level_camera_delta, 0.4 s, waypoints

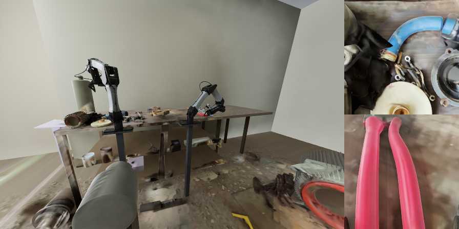R 427 286 1203, -55 58 60, 73 -2 68, 73. L -665 -3 953, -15 87 47, 96 1 29, 98. Camera 676, 0 23 97, 100 0 0

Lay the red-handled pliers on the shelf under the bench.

R493506498498500504501 L500500500500500500500
